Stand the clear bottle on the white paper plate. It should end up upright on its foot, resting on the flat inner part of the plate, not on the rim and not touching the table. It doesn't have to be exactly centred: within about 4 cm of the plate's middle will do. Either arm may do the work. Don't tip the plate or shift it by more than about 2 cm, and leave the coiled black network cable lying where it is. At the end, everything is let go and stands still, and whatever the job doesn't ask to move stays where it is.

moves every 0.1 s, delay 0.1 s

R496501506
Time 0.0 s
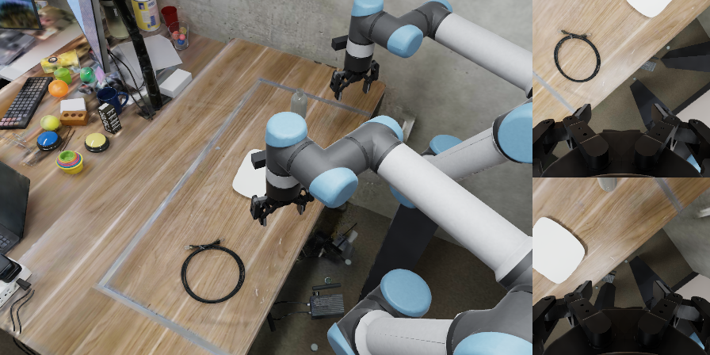C551 R569716504503600499593498537085 L514714391502600500593498536085

R484506524
R468515548
R454527572500500501500
R447540586
R447552593
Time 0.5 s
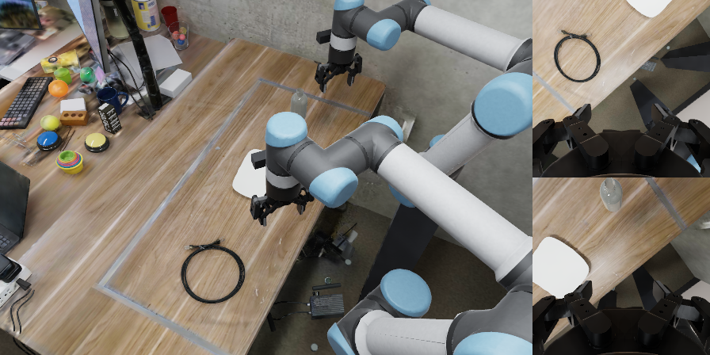C551 R557722522502600499593499537085 L514714391502600500593498536085

R451562590500500501500
R459565581
R470559564
R482541541
R494520518
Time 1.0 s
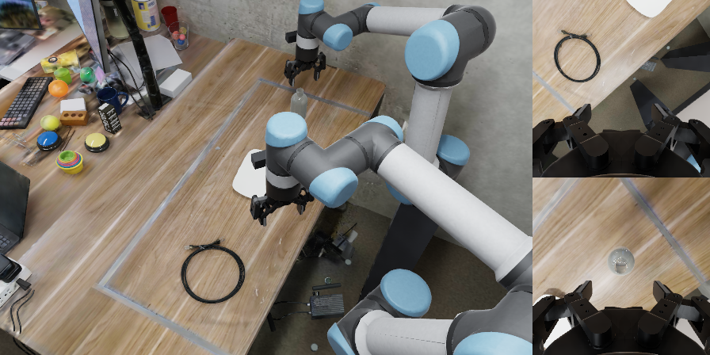C551 R537749558500600500593500537085 L514714391502600500593498536085

R499506505
R502502500
R501502500
R501502500
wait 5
R501503499500500500468
R500506499500500500468
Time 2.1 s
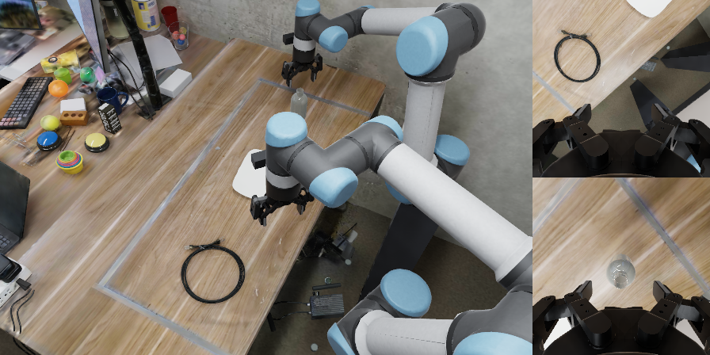C551 R536750560500600500593500537085 L514714391502600500593498536085

R500507499500500500468
R500507499500500500483
R500506499
R499506499
R499505499
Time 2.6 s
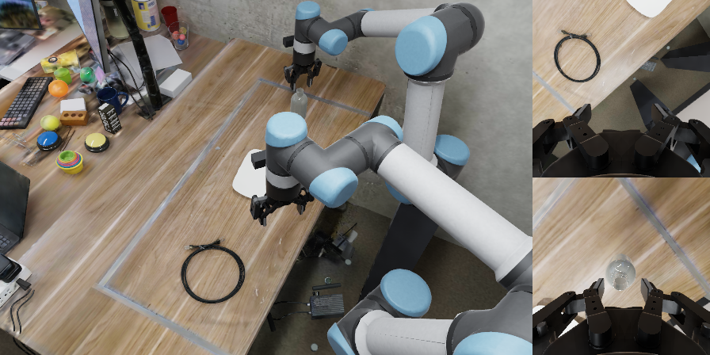C551 R536753559500600500593500537053 L514714391502600500593498536085

R499504499
R499504499
R499504499
R499504499
R499504499
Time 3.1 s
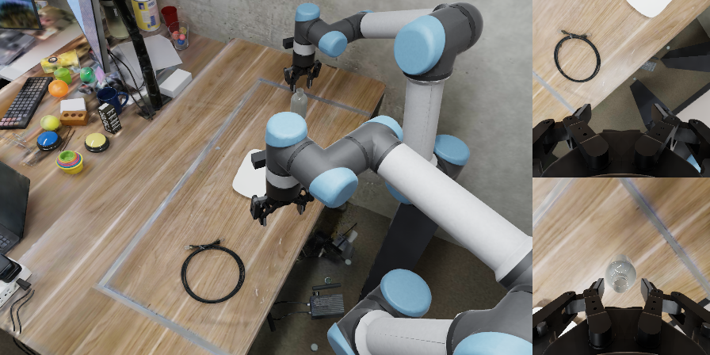C551 R536754559500600500593500537053 L514714391502600500593498536085

R499504499
R499504498
R499503498
R499503499
R499503499
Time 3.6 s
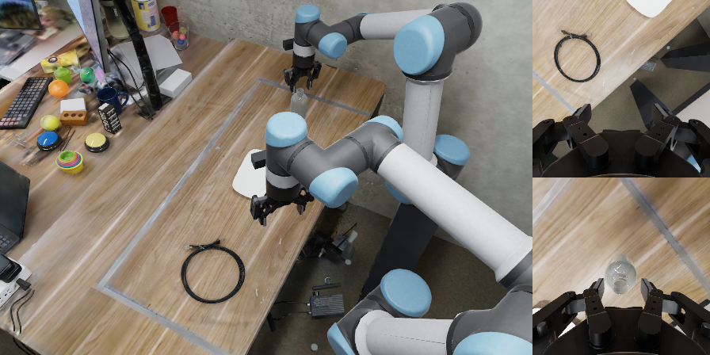C551 R536755559500600500593500537053 L514714391502600500593498536085

R499504499
R499504498
R499504499
R499503499
R499502499
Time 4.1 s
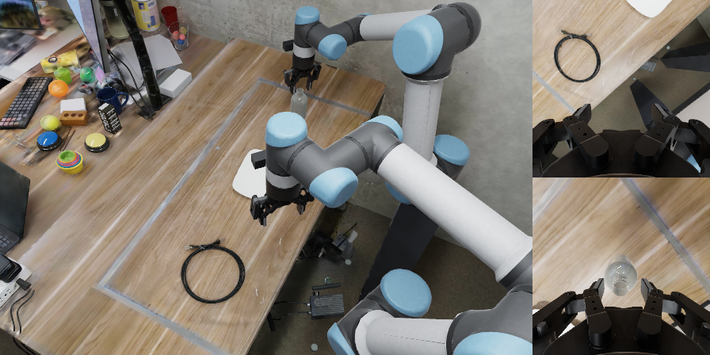C551 R536757559500600500593500537053 L514714391502600500593498536085

hold
hold
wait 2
R500500499500500500460
R500500499500500500460
R500500500500500500460
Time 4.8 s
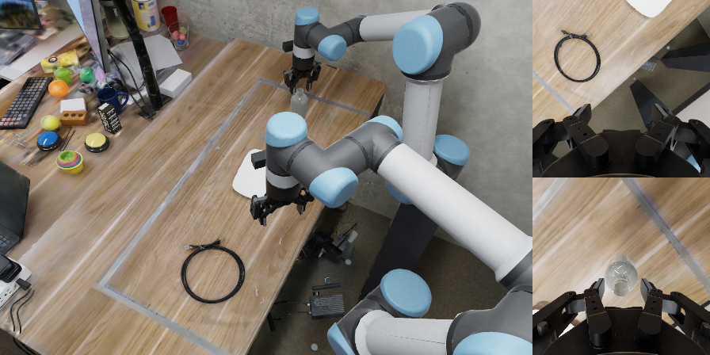C551 R536757559500600500593500537045 L514714391502600500593498536085

R500499500501500500463
R500499500500500500476
R500499500500500500477
R500499500500500500477
hold
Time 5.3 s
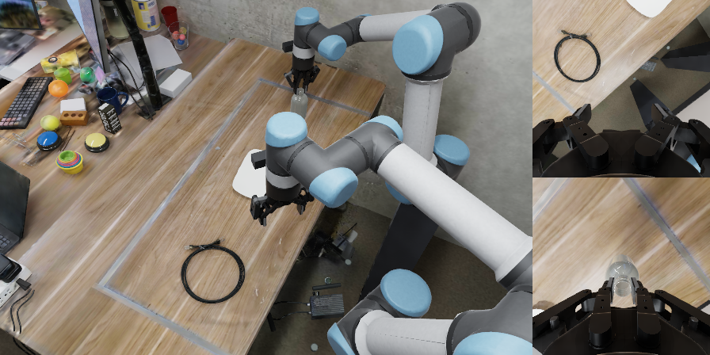C551 R536757559500600500593500537024 L514714391502600500593498536085

hold
hold
hold
R499487499
R499474499
R497456493
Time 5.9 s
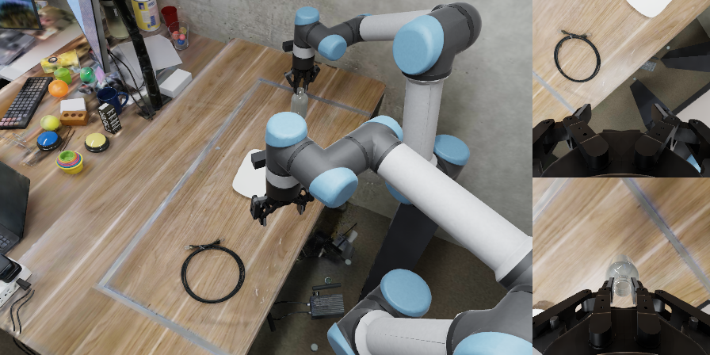C551 R536755559501600500593499537024 L514714391502600500593498536085

R495449488
R495463489
R497483495
hold
hold
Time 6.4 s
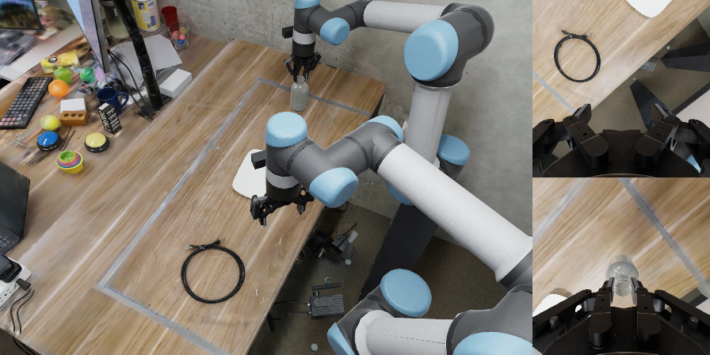C551 R535741556501600500593500537024 L514714391502600500593498536085

hold
R493500492
R476503468
R455507434
R442511400
R442513378
R451514368
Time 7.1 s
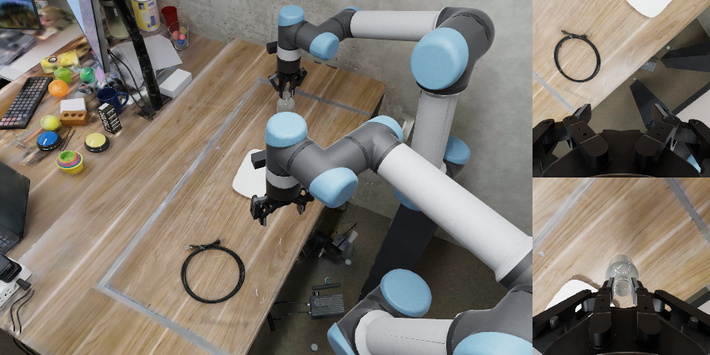C551 R520743530500600500593500537024 L514714391502600500593498536085

R465513373
R479511393
R491508428
R497504467
R500502491
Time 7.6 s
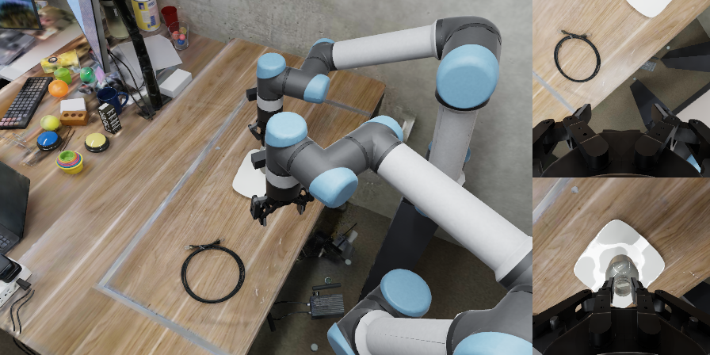C551 R507748484500600500593500537024 L514714391502600500593498536085

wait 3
R501504500
R501506500
R500507500
R500507501
R500507501
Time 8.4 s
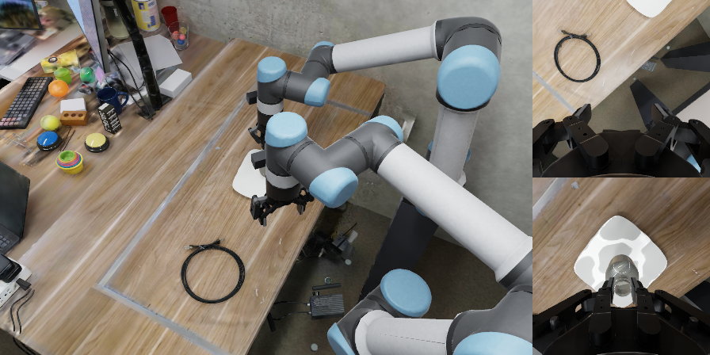C551 R507749483500600500593500537024 L514714391502600500593498536085

R501507500
R501507500
R501507500
R500507500
R500506500
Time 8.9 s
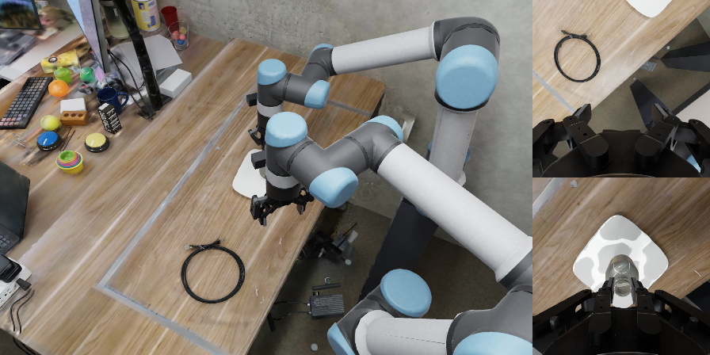C551 R507751483500600500593500537024 L514714391502600500593498536085

R500506500
R501505500
R501506500
R501506500
R500506500
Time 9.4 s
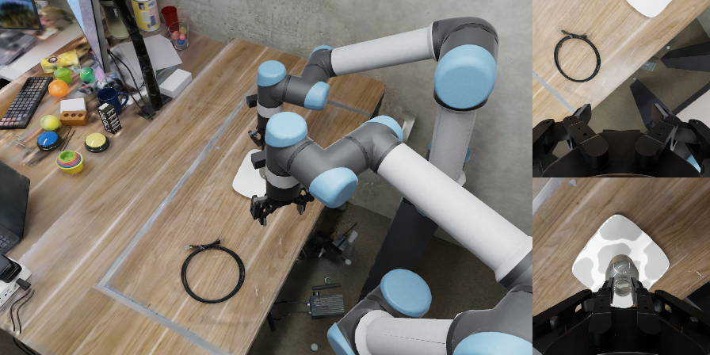C551 R507752483500600500593500537024 L514714391502600500593498536085

R500505500
R500505500
R501506500
R501506500
R501505500
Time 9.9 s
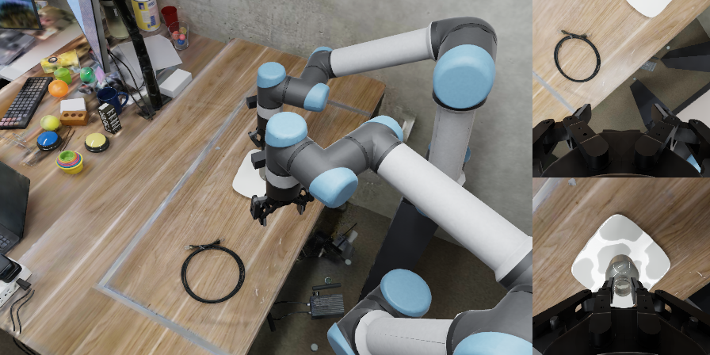C551 R507753483500600500593500537024 L514714391502600500593498536085

R500503500
R500503500
R500503500
R500502500
hold
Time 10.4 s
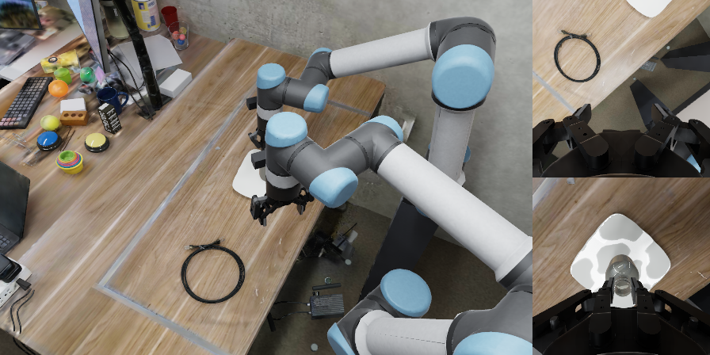C551 R507754483500600500593500537024 L514714391502600500593498536085

hold
R500500500500500500519
R500500500500500500519
R500500500500500500519
R500500500500500500513
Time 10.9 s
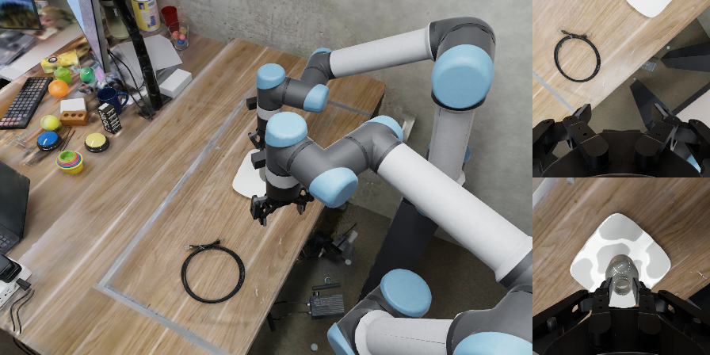C551 R507754483500600500593500537036 L514714391502600500593498536085

hold
hold
hold
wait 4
R500483500500500500540
R500466500500500500540
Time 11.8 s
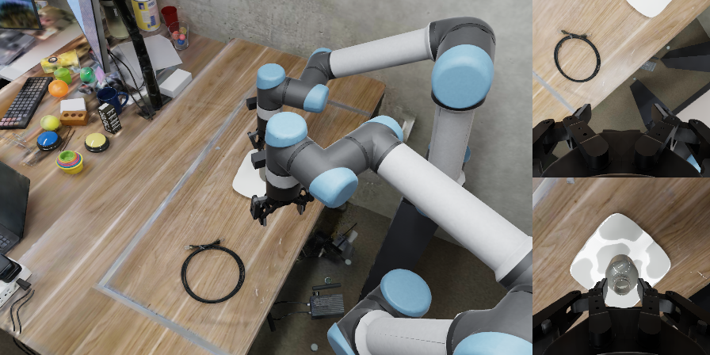C551 R507754483501600500593499537043 L514714391502600500593498536085

R500446501500500501540
R500438501500500501530
R500456501500500501518
R499478501500500500507
R500497501
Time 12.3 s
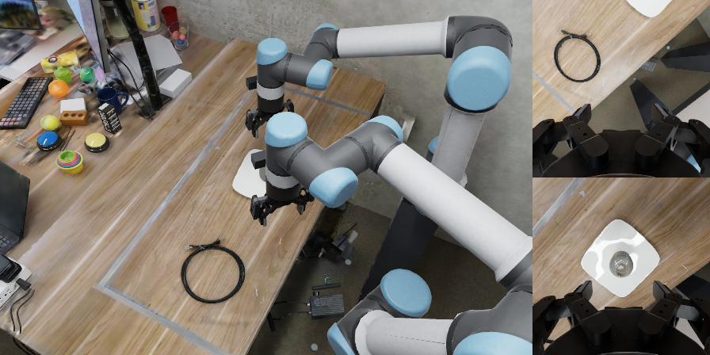C551 R508735483500600500593500537085 L514714391502600500593498536085

R499497501
R500498500
R500498501
hold
hold
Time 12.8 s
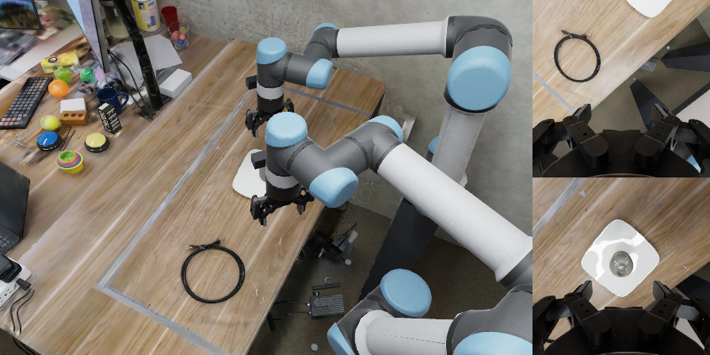C551 R508735483501600500593500537085 L514714391502600500593498536085

hold
hold
hold
hold
hold
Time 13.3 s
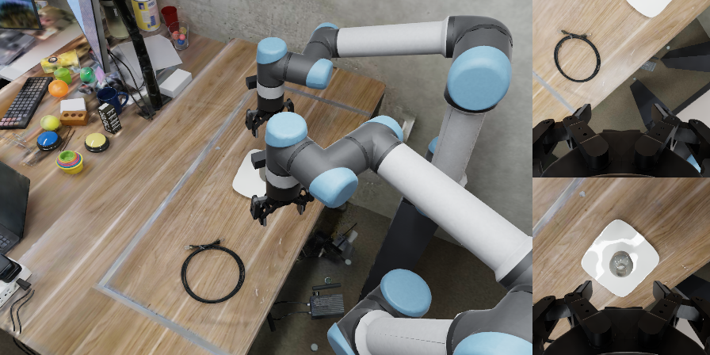C551 R508735483501600500593500537085 L514714391502600500593498536085

hold
hold
hold
hold
hold
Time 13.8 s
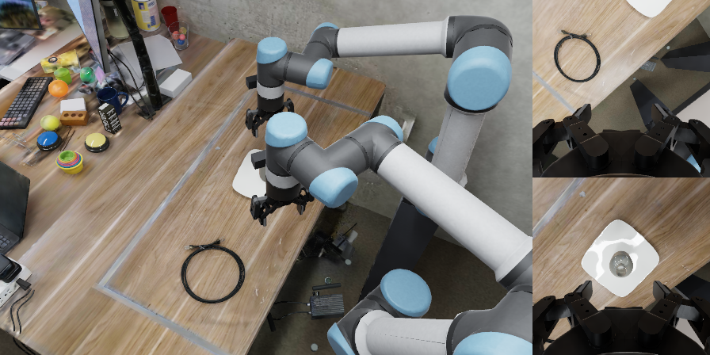C551 R508735483501600500593500537085 L514714391502600500593498536085

done
